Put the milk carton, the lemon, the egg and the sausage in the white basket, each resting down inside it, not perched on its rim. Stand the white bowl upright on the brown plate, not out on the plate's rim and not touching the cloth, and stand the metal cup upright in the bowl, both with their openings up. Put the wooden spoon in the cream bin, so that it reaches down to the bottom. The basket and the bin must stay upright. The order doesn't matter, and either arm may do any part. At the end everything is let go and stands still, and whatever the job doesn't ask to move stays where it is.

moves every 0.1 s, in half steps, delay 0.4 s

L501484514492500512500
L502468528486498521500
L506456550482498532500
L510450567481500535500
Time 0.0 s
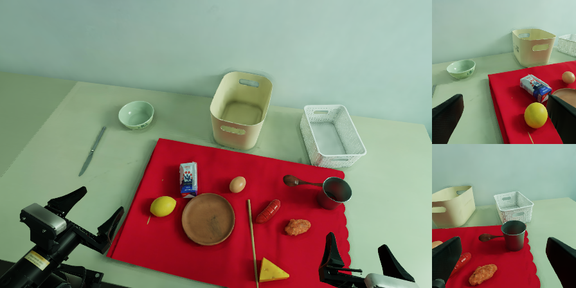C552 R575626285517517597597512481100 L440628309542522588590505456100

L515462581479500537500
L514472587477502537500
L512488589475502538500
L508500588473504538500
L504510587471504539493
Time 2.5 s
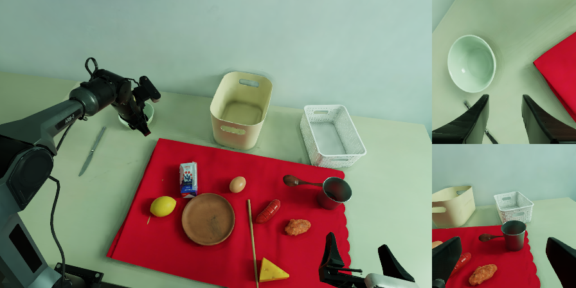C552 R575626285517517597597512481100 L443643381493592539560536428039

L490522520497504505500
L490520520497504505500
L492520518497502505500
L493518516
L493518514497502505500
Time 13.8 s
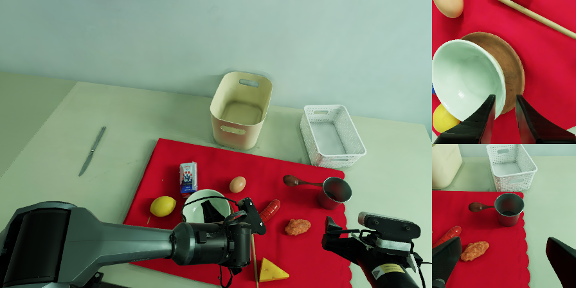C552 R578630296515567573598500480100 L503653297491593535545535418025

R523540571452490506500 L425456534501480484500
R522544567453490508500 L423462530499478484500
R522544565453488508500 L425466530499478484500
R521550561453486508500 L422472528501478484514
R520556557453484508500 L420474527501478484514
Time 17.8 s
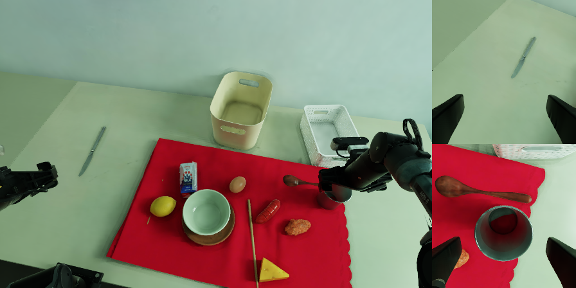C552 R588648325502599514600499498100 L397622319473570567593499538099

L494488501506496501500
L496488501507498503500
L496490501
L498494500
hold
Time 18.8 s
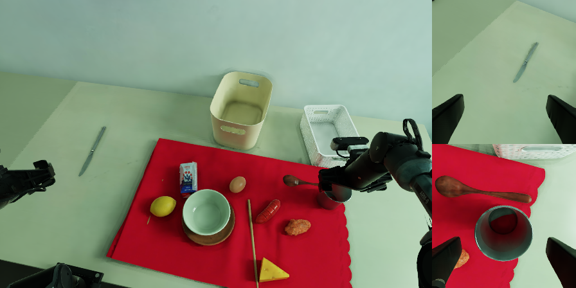C552 R588648325502599514600499498100 L396621320471567568592499540099

R500560510490498502500
R500564508494500501500
R499542506498500500495
R499522504502500500495
R498510500502500500490
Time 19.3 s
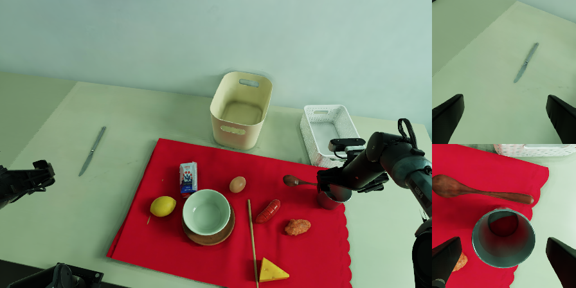C552 R588654325500600509600500499100 L395621320471567568592499540099

R498506498500500500490
R498506498500500500490
R498504498500500500490
R498504498500500500490
R498504498500500500490
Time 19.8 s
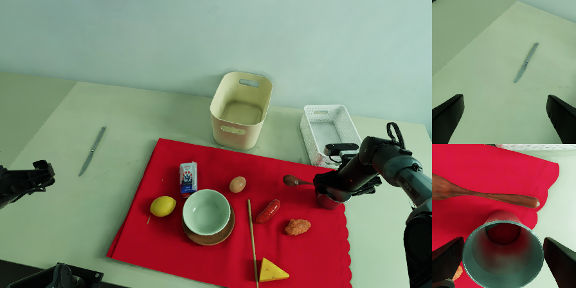C552 R588658326500600508600500499087 L395621320471567568592499540099

R500502498500500500490
R500500500500500500490
R500500500500500500495
R500500500500500500495
R491484498500502500495
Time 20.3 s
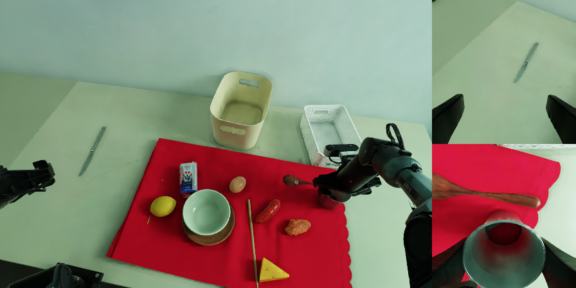C552 R588659326500600508600500499073 L395621320471567568592499540099

R483468495500504500505
R460456492
R439444490502504502500
R426442489504506501500
R423448485
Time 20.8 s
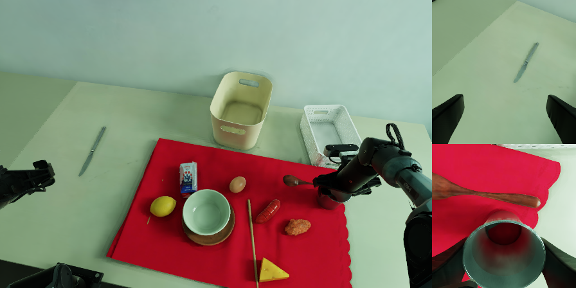C552 R587659326500600508600500498073 L395621320471567568592499540099

R420456480502502500500
R422460479502498500500
R424462477
R424462479504496499500
R424464479504496499500
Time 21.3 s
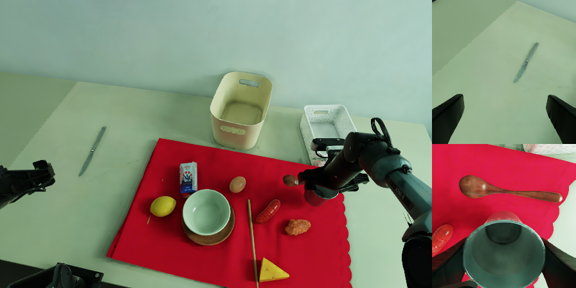C552 R572650325499599510600502496073 L395621320471567568592499540099

R425464481504494499500
R423464481
R423464483504496499500
R422460490506496501500
R421458494506496501500
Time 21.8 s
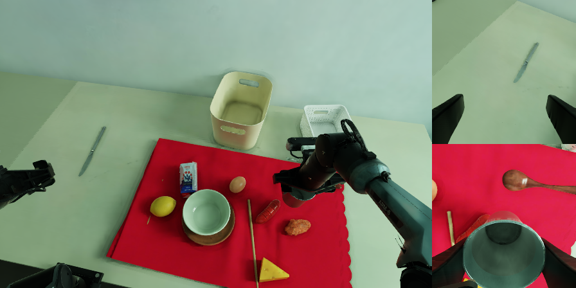C552 R556645322498599512600502499073 L395621320471567568592499540099

R420460496506496501500
R420462496506496501500
R420470496506496501500
R420478496
R417484495502498502500
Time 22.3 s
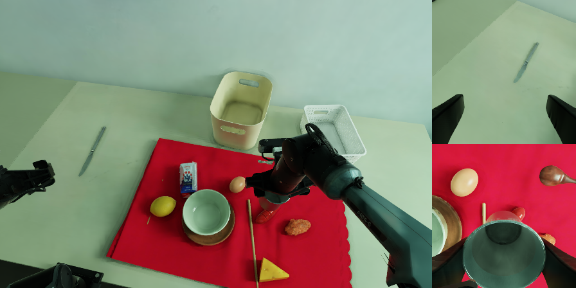C552 R537640319496599513600503504073 L395621320471567568592499540099

R417488493502498502500
R417490493
R418496490502498500500
R418502490
R431524492498502498500
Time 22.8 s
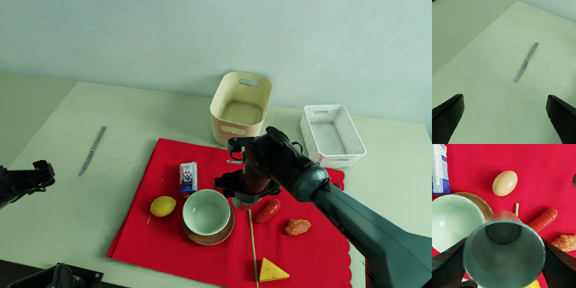C552 R521638317495599515600505507073 L395621320471567568592499540099

R445536493495506495500
R458540496493506495500
R467534499495506497500
R478516504
R485512505502502500500
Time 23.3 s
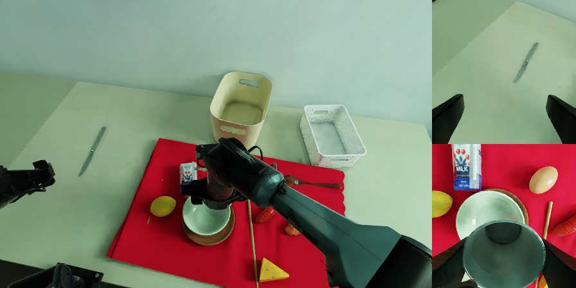C552 R503643313495599512600504507073 L395621320471567568592499540099

R489510508502502500500
R490512510
R493512508
R493510508502500500500
R495510507
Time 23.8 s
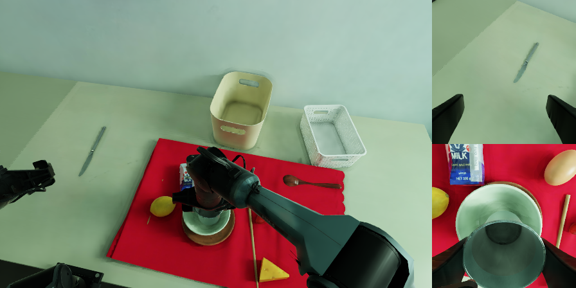C552 R500650313498600509600502504073 L395621320471567568592499540099

R497512505499500496500
R499512504
R499506504
R497498505
R497496505
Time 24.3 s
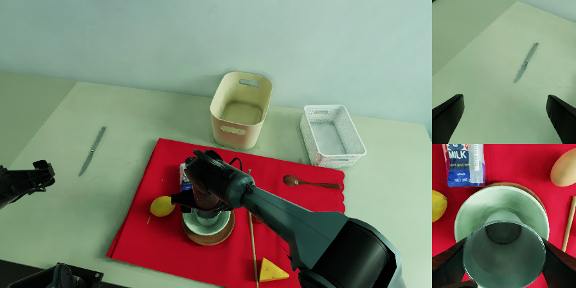C552 R499653313499600508600501504073 L395621320471567568592499540099

R497496507
R499496506
R497494505
R499496504
R499496504
R499496504
R499496504
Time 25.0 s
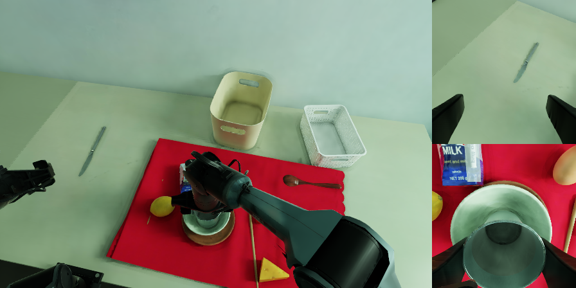C552 R499655313500600507600500504073 L395621320471567568592499540099

R498496502
hold
hold
hold
R502500500500500500520
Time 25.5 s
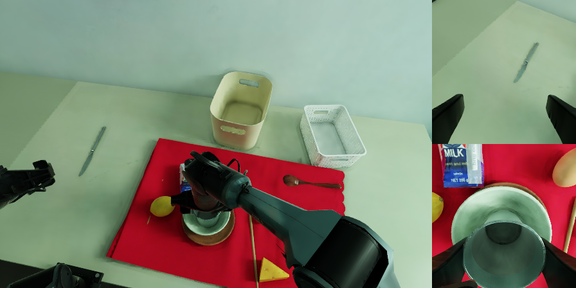C552 R498654314500600508600500504073 L395621320471567568592499540099

R500498500500502500520
R500498500500500500512
hold
R502478500502490500500
R504458499502480500500
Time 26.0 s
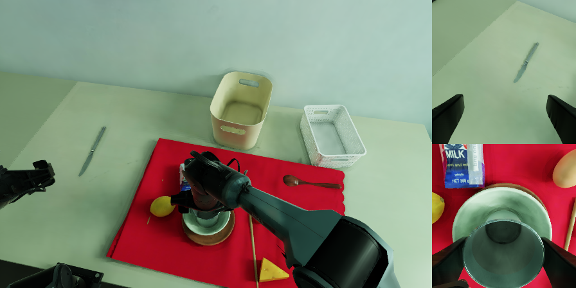C552 R498654314500600508600500504086 L395621320471567568592499540099

R502450498504466499500
R502448498506456501500
R497458496506450501500
R495466495506450501500
R489470494504450501500
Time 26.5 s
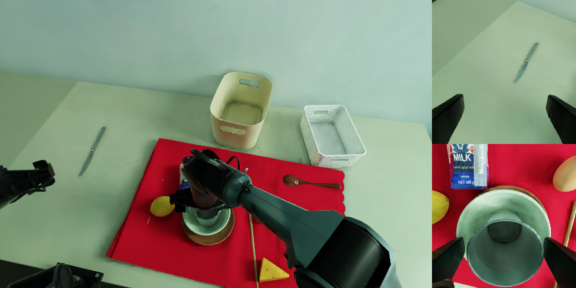C552 R498650314498600510599500512092 L395621320471567568592499540099

R484470493504450501500
R480472494503450504500
R478474492503450505500
R474476493503450505500
R472478492503450505500
